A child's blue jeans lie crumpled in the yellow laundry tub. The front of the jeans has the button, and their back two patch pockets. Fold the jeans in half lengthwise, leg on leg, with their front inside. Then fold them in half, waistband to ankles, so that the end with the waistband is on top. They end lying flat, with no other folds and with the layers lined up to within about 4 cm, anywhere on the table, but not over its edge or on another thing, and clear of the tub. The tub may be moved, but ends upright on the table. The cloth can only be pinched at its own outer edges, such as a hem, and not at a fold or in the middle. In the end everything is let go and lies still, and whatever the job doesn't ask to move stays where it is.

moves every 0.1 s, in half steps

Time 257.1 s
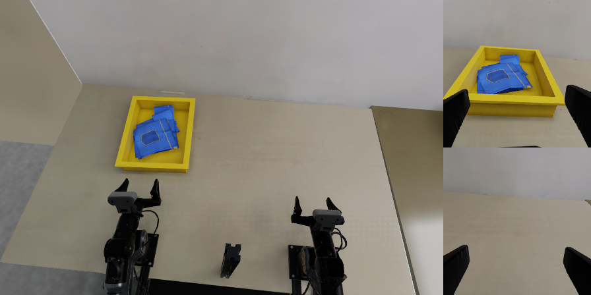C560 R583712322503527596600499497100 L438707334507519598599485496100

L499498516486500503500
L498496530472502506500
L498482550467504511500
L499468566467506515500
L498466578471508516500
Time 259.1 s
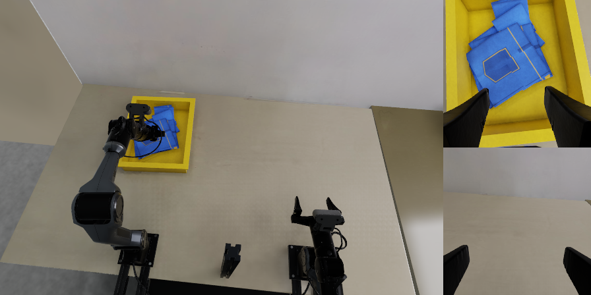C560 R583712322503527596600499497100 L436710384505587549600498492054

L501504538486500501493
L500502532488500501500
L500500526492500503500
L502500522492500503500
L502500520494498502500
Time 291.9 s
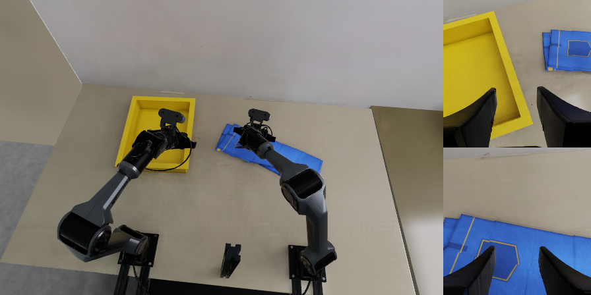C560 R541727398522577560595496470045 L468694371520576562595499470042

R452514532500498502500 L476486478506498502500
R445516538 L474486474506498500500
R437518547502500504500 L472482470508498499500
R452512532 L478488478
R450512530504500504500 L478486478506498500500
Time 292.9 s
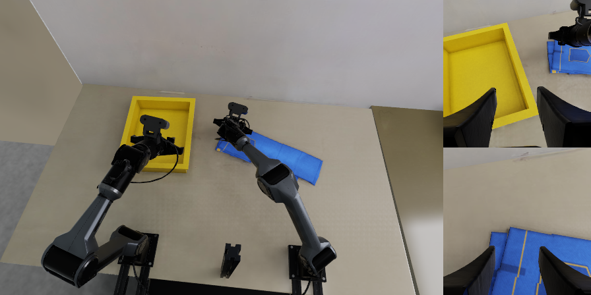C560 R520736414516576563595506469045 L460684362520568571596499474042

R464502523506500506500 L485494485504498500500
R467500519506500504500 L487496487
R473500514 L489500489504498500500
R477498510504498502500 L491502491
R481498508 L493502492
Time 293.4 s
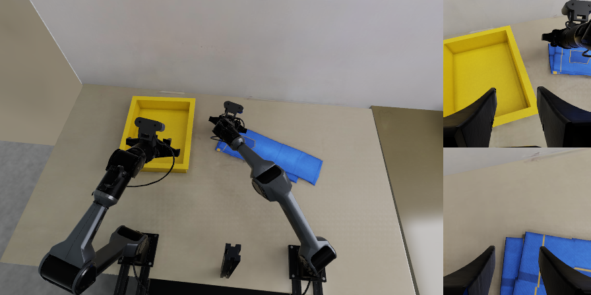C560 R516739417514575564594509468045 L458682360520566572597499474042

R481496508504498502500 L493500492
R481496508 L491500493502500502500
R481496508504498502500 L491500493
R486494505 L494502494
R490492501 L496506496
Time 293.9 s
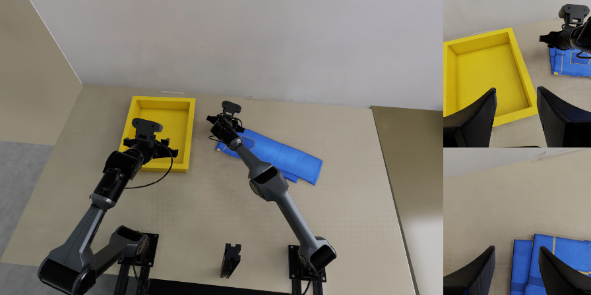C560 R513740419513575565594512468045 L456681359520565574597499475042

R494490498 L498508498
R494490498 L500508498
R494490498 L500508498
R494490498 L500508498
R496492498 L498506500
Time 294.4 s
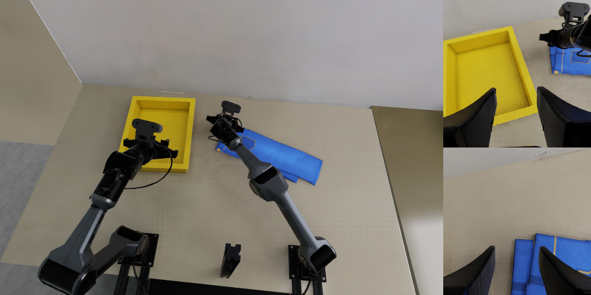C560 R512740419512575565594512469045 L456682359519565573597499475042

R498492498
R500492500
R500494502
R502496502
R500496500
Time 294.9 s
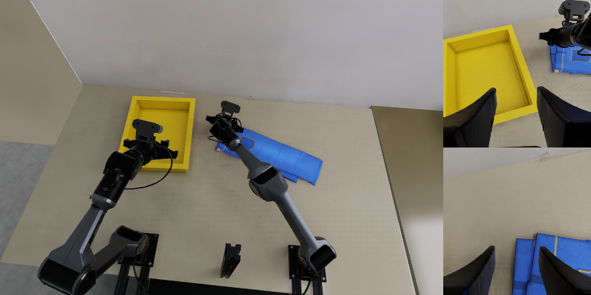C560 R512739419512574566594511469045 L456682359519566573597500475042

R500496500
hold
hold
hold
hold
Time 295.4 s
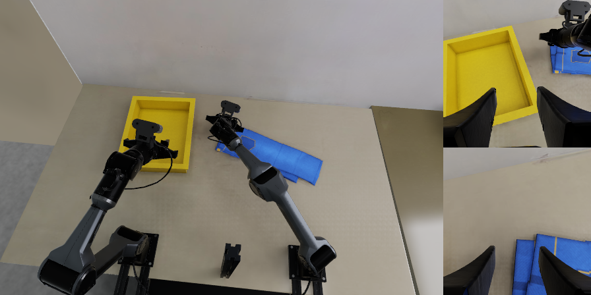C560 R512739419513574566594511469045 L456682359519565573597500475042

R504526500500504496513
R506544502502508494513
R506558502502512494507
R506560500500512494500
R506538500500508498500
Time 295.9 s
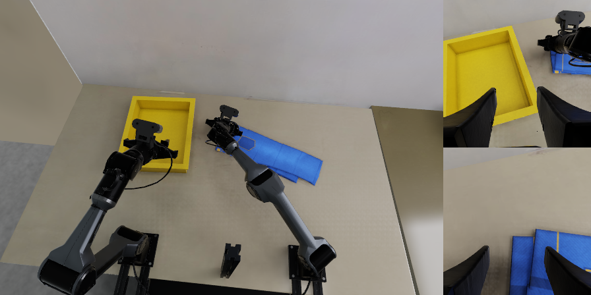C560 R513746419518573566593508465057 L456682359519565573597500475042

R506528500
R504526502502504500500
R500524504
R498524504
R498528504500502500500
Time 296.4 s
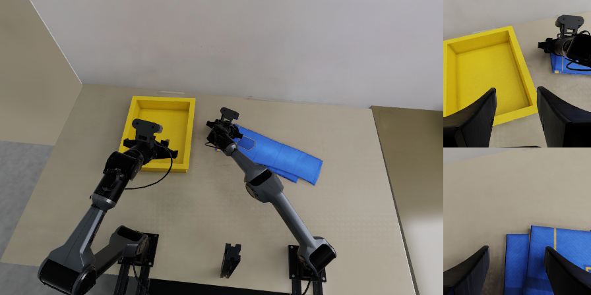C560 R514749419521572566593507463057 L456682359519565573597500475042

R498532502
R500532500
R502526498
R502526498
R504526498
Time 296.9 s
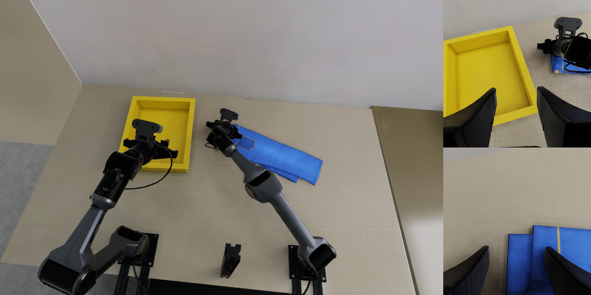C560 R513751420521571567593508463057 L456682359519565573597500475042

R504526498
R504526496
R504526496
R504524498
R502524498
R504522498
R504520496
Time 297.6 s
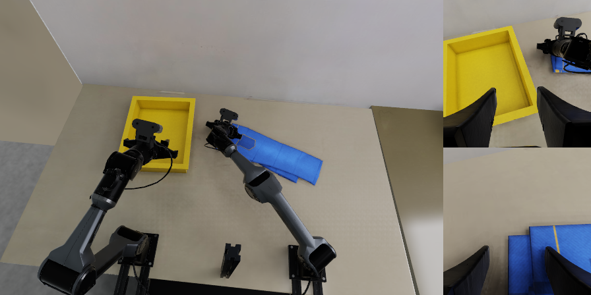C560 R513751420521571567592509463057 L456682359519565573597500475042

R504520496
R504518496
R504518496
R504516496
R504516496
R504516496
R504514496
R504514496
R504514496
R504514496
R504514496
R504514496
R504514496
R504514496
R504514496
R504512496
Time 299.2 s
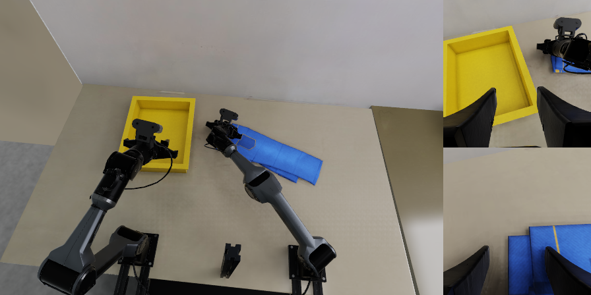C560 R513751420521571568593508463057 L456682359519565573597500475042

R504512496498502498460
R504512496498502498460
R496510498498500502460
R496510496498500502475
R507510491496504498488
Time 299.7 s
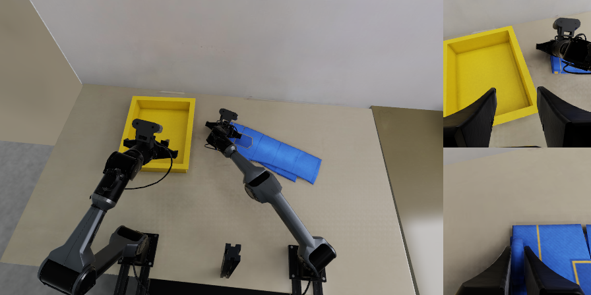C560 R513751421519570569593509464012 L456682359519565573597500475042

R507508491496504498489
R505508492496504498488
R506508494
R506506494
R506506494
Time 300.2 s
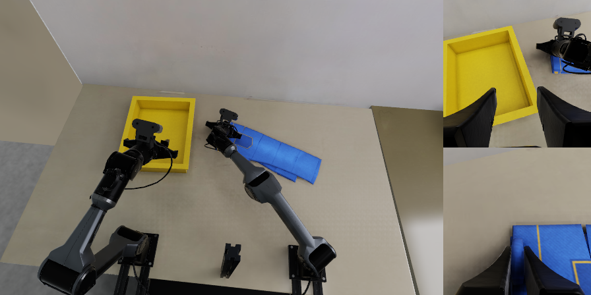C560 R513751421520570568593510464012 L456682359519565573597500475042

R506506494
R506508494
R504506494
R504506494
R506506494
R504506494
R504508494
R504506494
R504506494
R504506494
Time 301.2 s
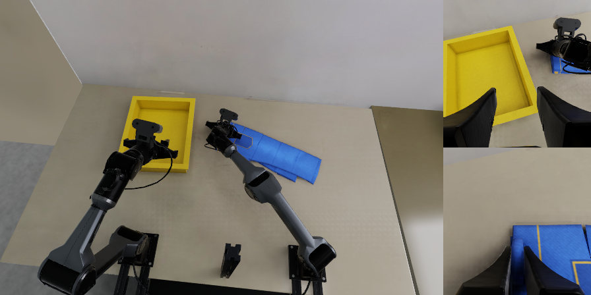C560 R513751421520570568593509463012 L456682359519565573597500475042

R510460479
R515414467496500496490
R515372459500496496490
R507336463506490498490
R493344488514488503490
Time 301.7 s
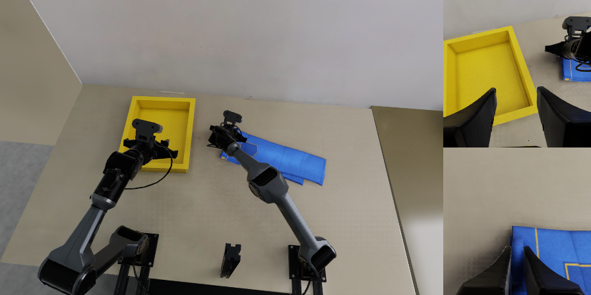C560 R519745410526577558592499460012 L456682359519565573597500475042

R491324491518482503490
R488358501518484503490
R493342488518482501490
R498320476520478500490
R495340484520480500490
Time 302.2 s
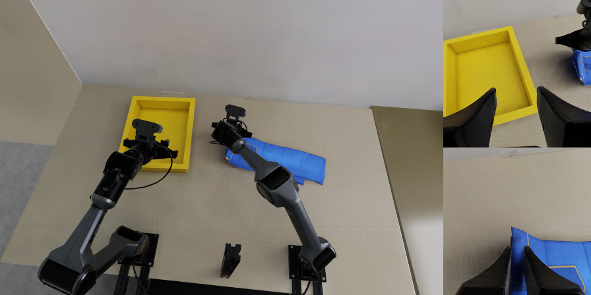C560 R521731404525577559594495466012 L456682359519565573597500475042

R495326482522478502490
R500318472522476500490
R498344480520480502490
R500330478524478504490
R504320470526476504490
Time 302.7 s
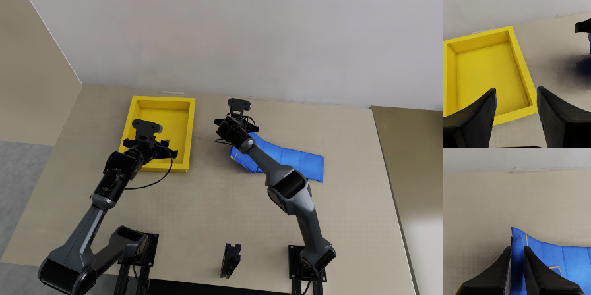C560 R523712397522576561596493474012 L456682359519565573597500475042

R500344478524480504490
R502330472526480504490
R505320463531478506490
R504344474529480506490
R508332469531478508490
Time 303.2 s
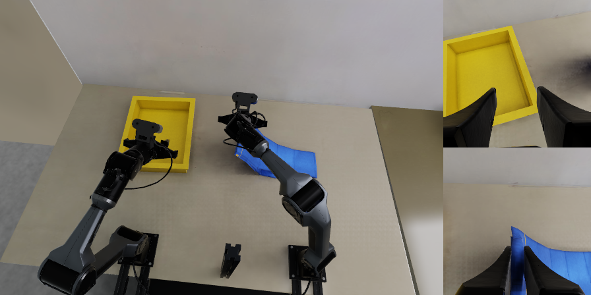C560 R526693390516573566598494484012 L456682359519565573597500475042

R511320461533476506490
R508344469531482506490
R511332463535480507490
R517318457537478507490
R513340465535482507490
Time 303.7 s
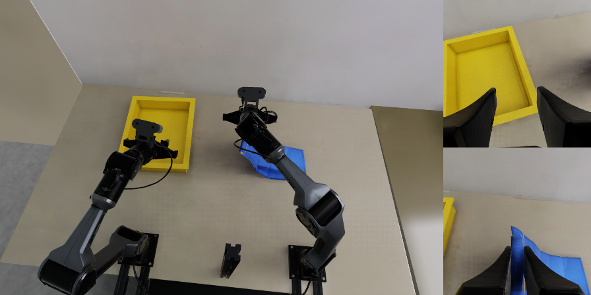C560 R528673382508568573600495495012 L456682359519565573597500475042

R517328459537482509490
R512358473533486510490
R517334461539482509490
R514354469537486509490
R519330458541484509490
